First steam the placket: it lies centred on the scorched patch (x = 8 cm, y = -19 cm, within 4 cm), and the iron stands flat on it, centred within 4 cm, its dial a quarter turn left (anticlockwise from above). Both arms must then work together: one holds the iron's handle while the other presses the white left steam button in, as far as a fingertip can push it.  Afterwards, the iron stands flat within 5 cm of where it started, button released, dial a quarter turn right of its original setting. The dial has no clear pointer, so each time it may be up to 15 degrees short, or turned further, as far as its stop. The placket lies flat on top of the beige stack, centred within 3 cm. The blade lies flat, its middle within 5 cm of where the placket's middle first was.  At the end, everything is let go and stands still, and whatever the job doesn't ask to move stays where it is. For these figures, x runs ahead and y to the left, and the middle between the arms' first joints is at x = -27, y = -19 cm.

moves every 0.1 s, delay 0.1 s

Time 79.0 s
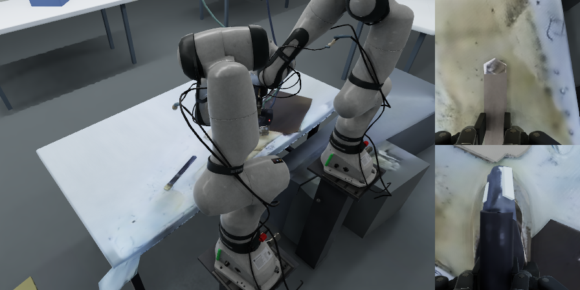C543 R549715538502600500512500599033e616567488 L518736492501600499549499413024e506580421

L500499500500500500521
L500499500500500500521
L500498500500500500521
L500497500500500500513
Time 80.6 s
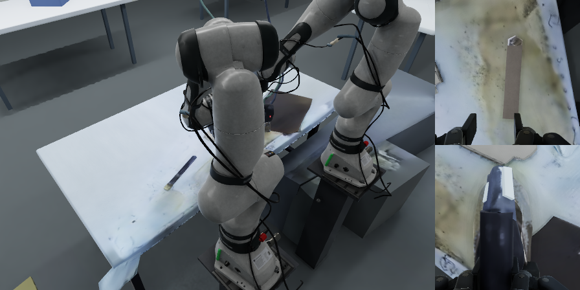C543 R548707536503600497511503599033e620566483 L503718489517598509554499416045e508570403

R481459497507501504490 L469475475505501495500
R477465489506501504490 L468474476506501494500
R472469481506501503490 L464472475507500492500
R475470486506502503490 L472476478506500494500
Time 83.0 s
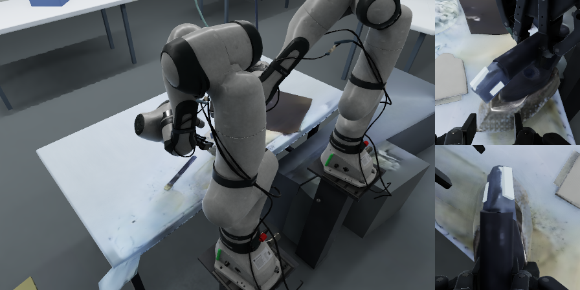C543 R520707490503600499507501600033e610567480 L492708483560564549565498424045e500570396

R480503506504503506490 L502492499504500499500
R483501506504503505490 L501491500504500500500
R484500506504503505490 L501491500504500500500
R488501504503503505490 L500492499503500500500
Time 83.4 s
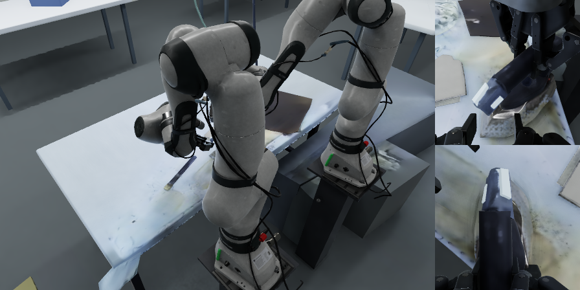C543 R519712490503600499508500600033e607569483 L493708483560562550565498424045e499570397

R491503502502503505490 L501493498
R495505501502503504490 L501495498
R495505501502503504490 L501496498
R497507501502503504490 L502498498
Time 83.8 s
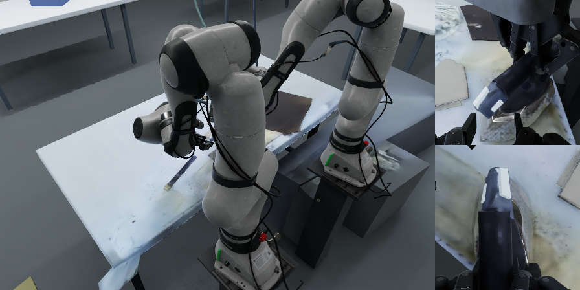C543 R519713491503600499508500600033e606569484 L493707483561561551565500424045e499570396

R499509500501503504490 L502499498
R501511500501503503490 L502500499
R503513499501503503490
R504515498501502503490
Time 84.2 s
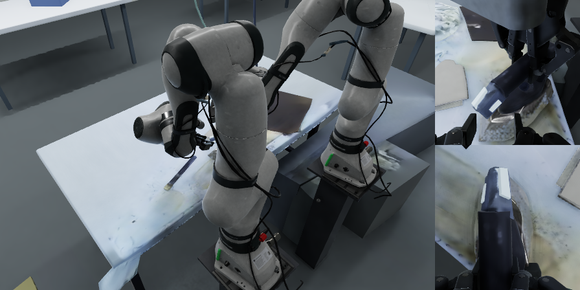C543 R519713491502600499508500600033e606569484 L493706482560561551565500424045e501569395

R504514498501502503490
R503514498501502503490
R503513498500502502490
R502513497500502502490
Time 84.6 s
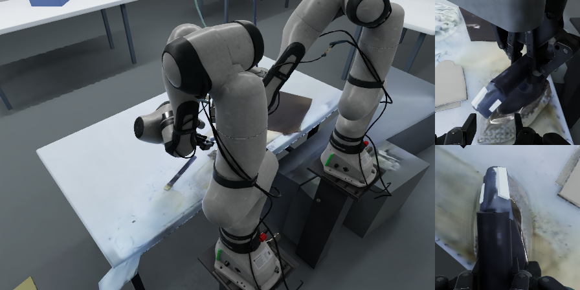C543 R520714491502600500508500600033e606569484 L493706483560561551564500423045e501569395

R502513497500502502490
R502512497500502502490
R502512497500502502490
R502512497500502502490
R502512497500502502490
R502512497500502502490
R502512497
R502512497500502502490
R502512497
R502512497
R502512497
R502512497
R501512497
R501512497
R501512497
R501512497
R501512497
R501512497
R501512497
R501512497
R501512497
R501512497
R501512497
R501512497
R501512497 L504506500500498500460
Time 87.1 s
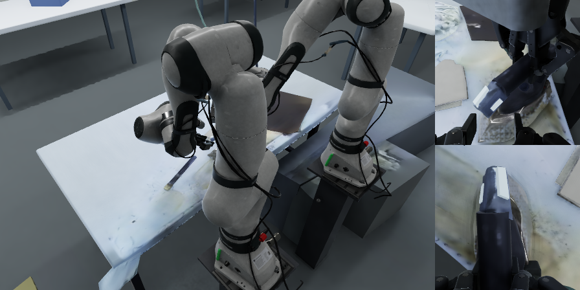C543 R520714491502600500508500600033e606569484 L493706483560561551565500424045e500569396

R501512497 L509511501500497500460
R501512497 L509511501500497500460
R501512497 L512512500500498501469
R501512497 L512512499501498501478
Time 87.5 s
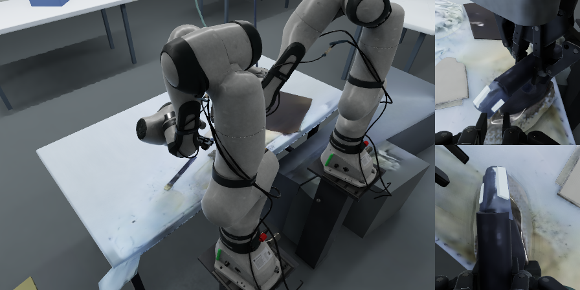C543 R520714491502600500508500600033e606569484 L494708484559561552567498426016e500570397

R501512497 L511511498502498501489
R501512497 L510509497
R501512497 L508508498
R501512497 L508507499502501502500
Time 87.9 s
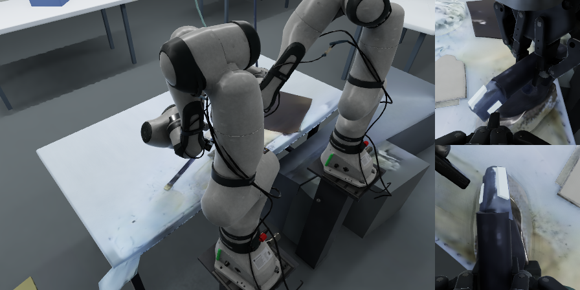C543 R520714491502600500508500600033e606569484 L497711485558561554570497428000e499571399

R501512497 L508507501502501502500
R501512497 L508507502502502502500
R501512497 L507505501502502502500
R501512497 L504503501502502502500
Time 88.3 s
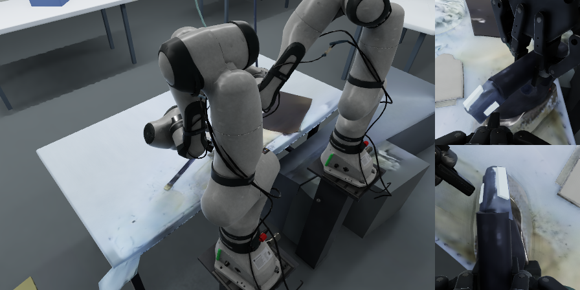C543 R520714491502600500508500600033e606569484 L498713485558561554570497428000e498571400

R501512497 L502501501502501502500
R501512497 L501500501503501502500
R501512497 L501500501503501502500
R501512497 L501500501503501502500
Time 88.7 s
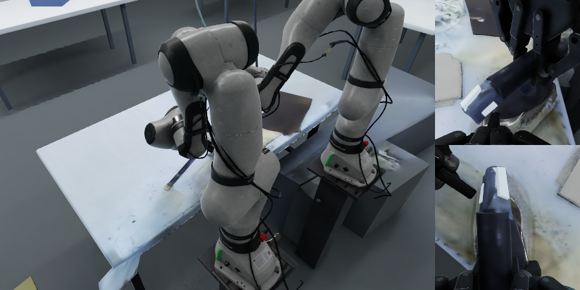C543 R520714491502600500508500600033e606569484 L499713486558561554570498428000e498571400

R501512497
R501512497
R501512497 L500500498
R501512497500502502490 L500500497
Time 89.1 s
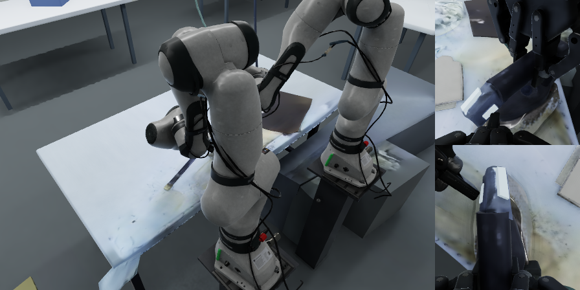C543 R520714491502600500508500600033e606569484 L499713486557561554569500428000e498571400

R501512497 L500500497
R501512497 L500500498
R501512497
R501512497
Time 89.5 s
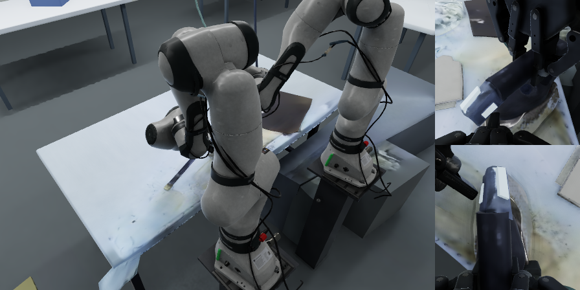C543 R520714491502600500508500600033e606569484 L499713486557561555569500428000e498571400

R501512497
R501512497
R501512497 L501500501
R501512497500502502490 L502500503
R501512497 L502500504
R501512497 L502501506
R501512497500502502490 L502502507
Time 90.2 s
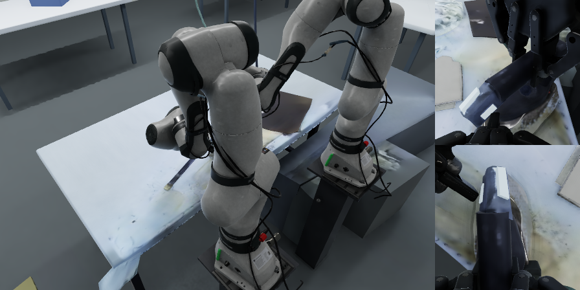C543 R520714491502600500508500600033e606569484 L499713486557561555569500428000e498571400

R501512497 L502502508
R501512497500502502490 L502503510
R501512497 L502503512
R501512497 L502503512
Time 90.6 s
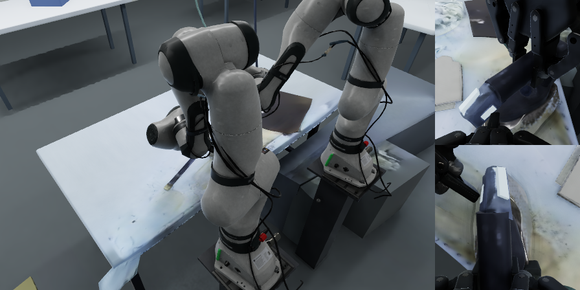C543 R520714491502600499508500600033e606569484 L499714486557561555569500428000e498571400

R501512497 L502503512
R501512497 L502503512
R501512497 L502503512
R501512497 L502503512
R501512497 L502503511
R501511496 L502503511
R501511496 L502503511
R501511496 L502503511
R501511496 L502503511
R501511496 L502503511
R501511496 L502503511
R501511496 L502503511
R501511496 L502503511
R501511496 L501501509
R501511496 L500499507
R501511496 L499498504
R501511496 L498496502
R501511496 L497494500
R501511496 L496493498
R501511496 L496493498
R501511496 L497493498
R501511496 L498493498
R501511496 L499493498
R501511496 L499493498
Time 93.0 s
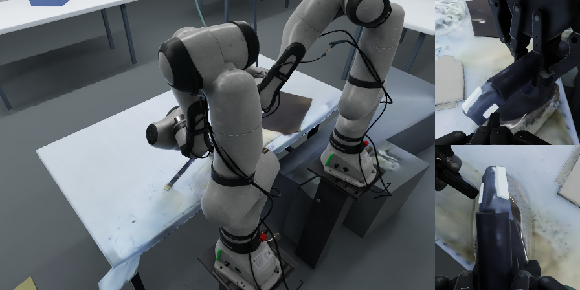C543 R520714491502600499508500600033e606569484 L499713486556561555570501428000e498571400

R501511496 L501495497
R501511496 L502497497
R501511496 L503499498
R501511496 L503500499
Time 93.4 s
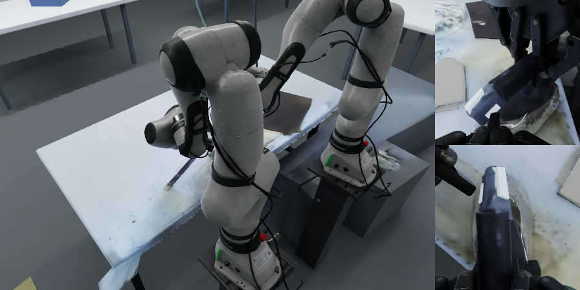C543 R520714491502600499508500600033e606569484 L498712486557561555569502428000e499571399

R501511496 L502500500
R501511496
R501511496
R501511496
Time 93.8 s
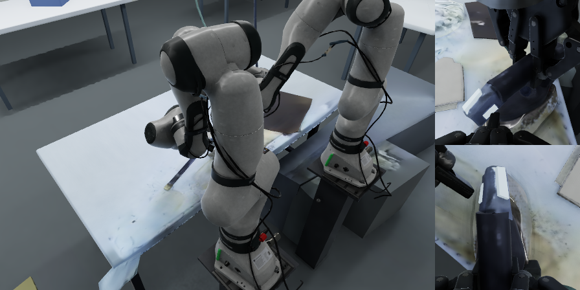C543 R520714491502600499508500600033e606569484 L499712486557561555569500428000e499571399

R501511496
R501511496 L500501502
R501511496 L501501503
R501511496 L501502505
R501511496 L501503507
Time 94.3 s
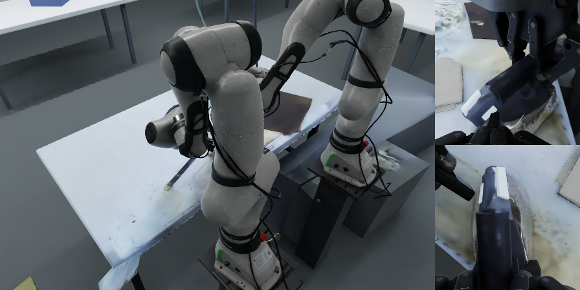C543 R520714491502600499508500600033e606569484 L499712486558561554569500427000e500571399

R501511496 L501503508
R501511496 L500504510
R500511496 L499504512
R501511496 L499505514
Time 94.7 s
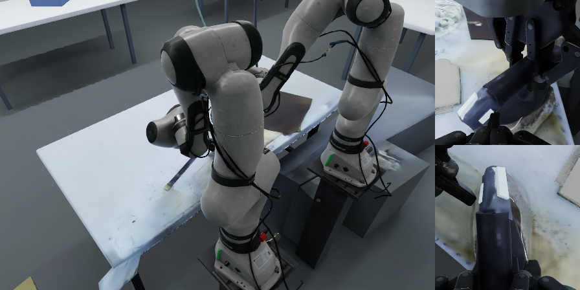C543 R520714491502600499508500600033e606569484 L500712486558561554568500427000e500571399

R501511496 L498505513
R500511496 L497506512
R500511496 L497507511
R500511496 L497507511
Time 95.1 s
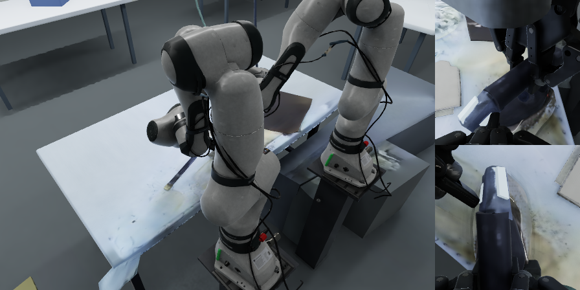C543 R520714491502600499509500600033e606569484 L501711487558561554568500427000e500570399

R500511496 L497507511
R500511496 L496507511
R500511496 L496506511
R500511496 L497506510
R500511496 L497506510
R500511496 L497506510
R500511496 L497506510
R500511496 L497506510
R500511496 L497506510
R500511496 L497506510
R500511496 L497506510
R500511496 L497504506
R500511496 L497501501
R500511496 L497499497
R500511496 L497497492
R500511496 L493492487
R500511496 L488487483
R500511496 L485482479
R500511496 L484478475
R500511496 L490481478
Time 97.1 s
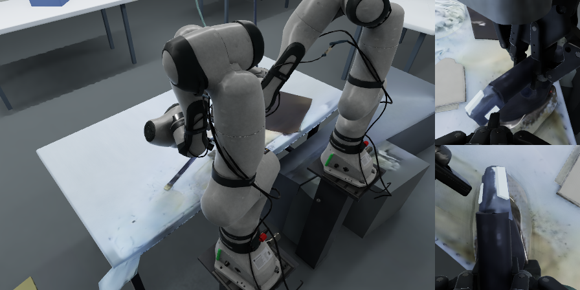C543 R520714491502600499509500600033e606569484 L497710485557562555569500428000e501570398

R500511496 L496486482
R500511496 L501491486
R500511496 L503494488
R500511496 L502496491
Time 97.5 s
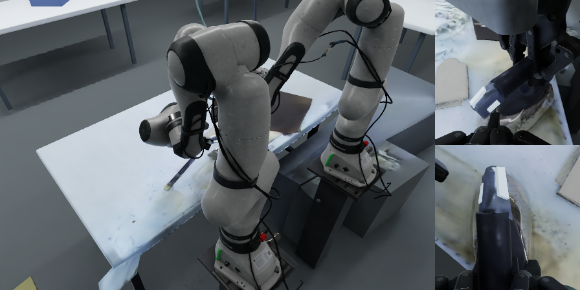C543 R520714491502600499509500600033e606569484 L495706482557561555569500428000e504568394

R500511496 L500497494
R500511496 L500498498
R500511496
R500511496
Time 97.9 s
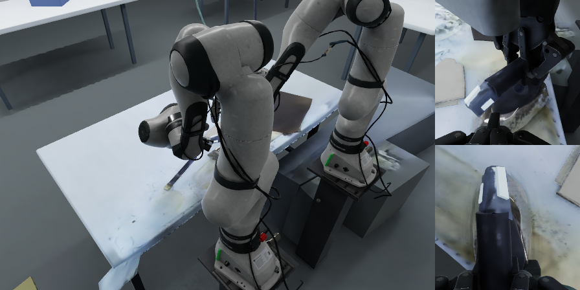C543 R520714491502600499509500600033e606569484 L496705480557561555569500428000e505568393

R500511496
R500511496
R500511496
R500511496
R500511496
R500511496
R500511496
R500511496
R500511496
R500511496
R500511496
R500511496
R500511496
R500511496 L499501501
R500511496
R500511496
R500511496
R500511496 L501508505
R500511496 L503513508
R500511496 L503513509
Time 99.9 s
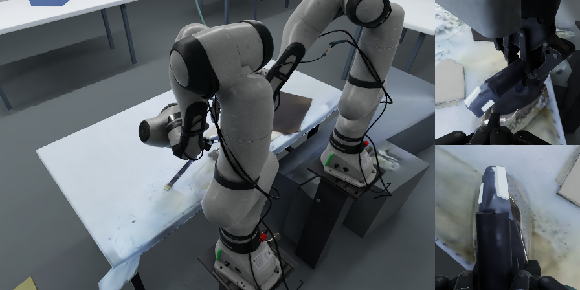C543 R520714491502600499509500600033e606569484 L496706481558561555569500428000e505568393

R500511496 L502515511
R500511496 L501515511
R500511496 L501514511
R500511496 L501512510
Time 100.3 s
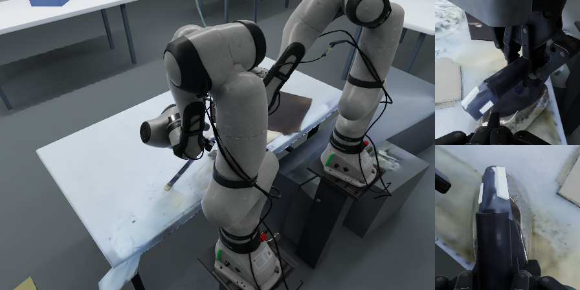C543 R520714491502600499509500600033e606569484 L497709482559560553568497427000e501569396

R500511496 L501511509502500503500
R500511496 L501510509502500503500
R500511496 L501510509502500503500
R500511496 L502511509502500504500
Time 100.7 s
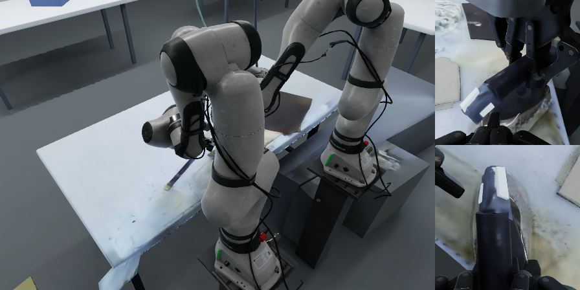C543 R520714491502600499509500600033e606569484 L499711484560560553568496427000e499570398

R500511496 L501509507502499504500
R500511496 L500508505502499504500
R500511496 L498506504502499504500
R500511496 L497505503502499504500
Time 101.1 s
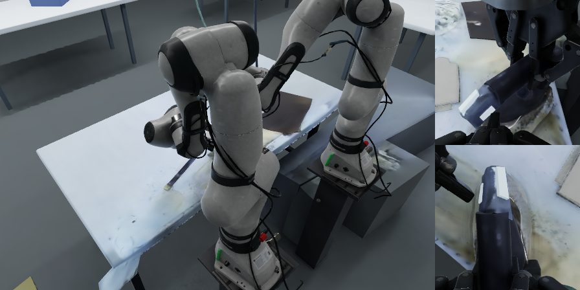C543 R520714491502600499509500600033e606569484 L500712486560560553568496427000e498571400

R500511496 L497504502502499503500
R500511496 L497504502502499503500
R500511496 L499504501502500503500
R500511496 L499503500
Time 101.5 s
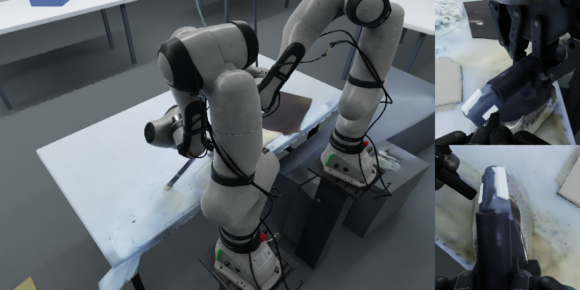C543 R520714491502600499509500600033e606569484 L499712487558561554569498427000e498571400

R500511496
R500511496
R500511496
R500511496
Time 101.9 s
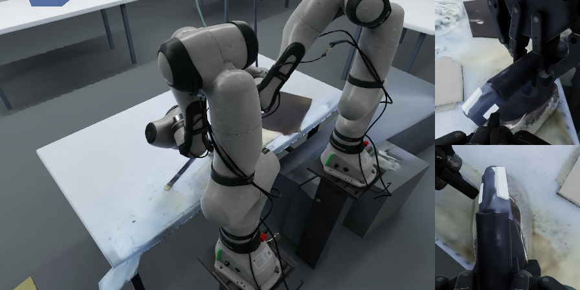C543 R520714491502600499509500600033e606569484 L499713487557561554568500427000e498571401

R500511496 L501500500
R500511496 L501500501
R500511496 L502501503
R500511496 L502501505
R500511496 L503501506
R500511496 L503501508
R500511496 L503502510
R500511496 L504502511
R500511496 L504502511
R500511495 L504502511
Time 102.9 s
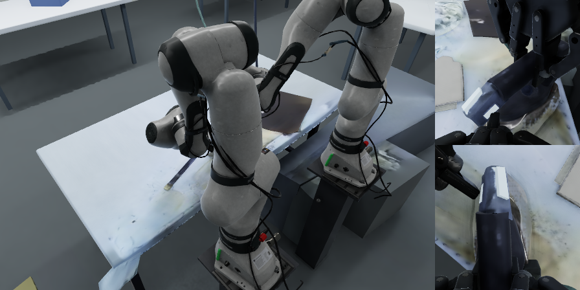C543 R520714491502600499509500600033e606569484 L499713487557562554569500427000e498571401

R500511495 L504502511
R500511495 L504502511
R500511495 L504502511
R500511495 L504502511
R500511495 L504502511
R500511495 L504502511
R500511495 L504502511
R500511495 L504502511
R500511495 L504502511
R500511495 L504502511
R500511495 L504502511
R500511495 L504502511
R500511495 L497494504
R500511495 L490486498
R500511495 L482479491
R500511495 L477472484
R499498496501501503490 L478471481497502501500
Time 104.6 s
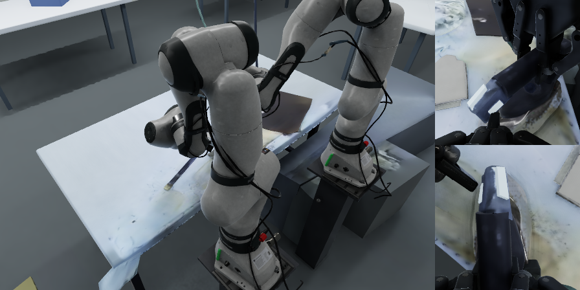C543 R520714492502600499509500600033e606569484 L496713487556562555569502428000e499571400

R497484498502501503490 L481472479494502503500
R496471500502501504490 L488478481491504507500
R495459501502502504490 L494482482488505511500
R494447505504502505490 L495487482486505514500
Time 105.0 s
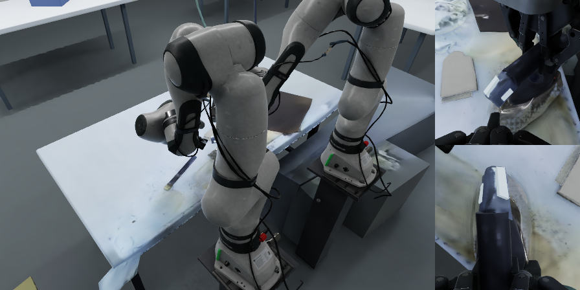C543 R521713491502600498509502600033e607568483 L489707484554567551567504426000e502569395

R492439509505501506490 L496491483484504517500
R498443521506501506490 L497493484485504517500
R505449533506501506490 L496494485485504517500
R507459535506502505490 L497495486488503513500
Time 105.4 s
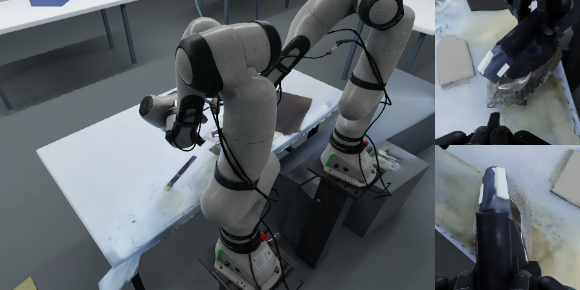C543 R521705493502600498509502600033e613567479 L487706481545580540562504422000e509567392

R513468543505502505490 L496496486488502513500
R517474546505502504490 L496497486488502513500
R517476544505502504490 L496498486489502512500
R518476546505502504490 L498497488489502513500
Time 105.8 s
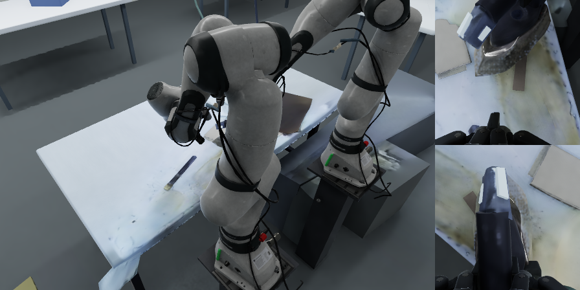C543 R526702502502600498510502599033e618566477 L486705480536588530558504419000e513566390

R518475547506502505490 L498498488488502514500
R515474544506501505490 L498498488489502513500
R515474546506501506490 L504501491490501512500
R516474548506501506490 L509504494491500511500
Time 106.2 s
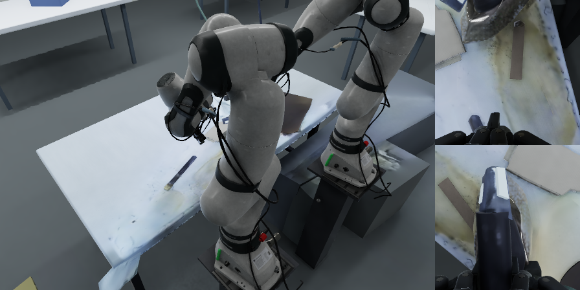C543 R533704512503600497511503599033e619566477 L486705480527594521554503416000e515566390

R514474545506501506490 L511505494492500509500
R515475548507502506490 L515507497493500508500
R515475550507502506490 L517509499494500507500
R513475547507501506490 L515509499494500507500
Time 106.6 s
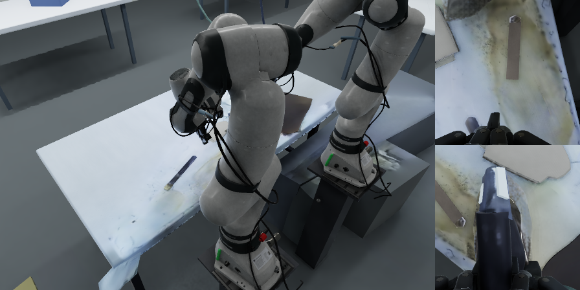C543 R541704524502600496512504599033e621565479 L490707481519597515552503415000e517566390

R514476550508501506490 L517511501494500506500
R516477552508501506490 L518512502494500506500
R514478549508501505490 L516512503495499505500
R510485542508500505490 L519513505495499506500
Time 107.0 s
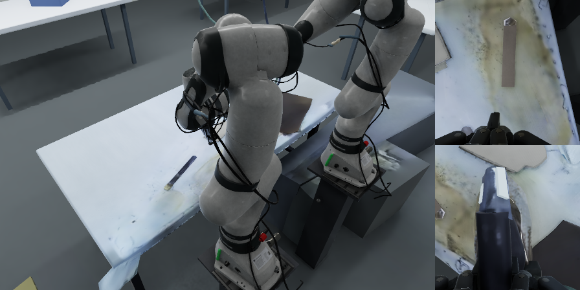C543 R546704533501600495513505599033e621565480 L496709482515598512551502414000e517566392

R505492536509500504490 L521514507494500506500
R499499527509499504490 L525515510494500507500
R496504521508499503490 L527515513494500507500
R494504518507499503490 L527516515494500507500
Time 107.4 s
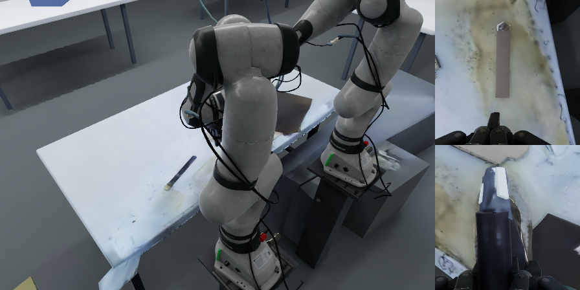C543 R550707538500600496514504599033e620566483 L503713484509599507549502413000e515567395

R493503518507500503490 L527517515494500506500
R492499519508500503490 L524520515495499505500
R493496519508500504490 L522524514496499504500
R494495515507501503490 L516526512497498503500
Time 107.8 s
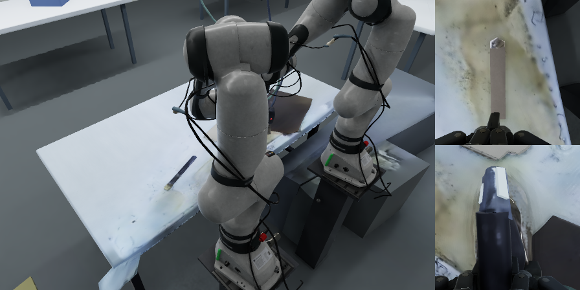C543 R550714538501600496513504599033e617567487 L512717487503600503547501412000e511569402

R495494511507501502490 L510527510498498502500
R497496508506501502490 L504525509498498501500
R497497508506501502490 L499518507
R497499506506501502490 L497514507
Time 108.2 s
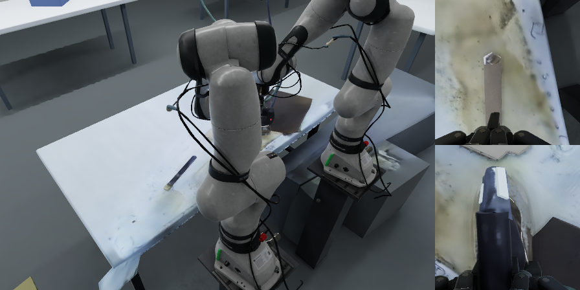C543 R550714538500600496512504599033e616567488 L517724489502600501547500412000e507573409

R498500504505501501490 L497511506
R498502503505501501490 L497511505500498503500
R499503502505501501490 L497511505500498503500
R499505500504501501490 L497511504
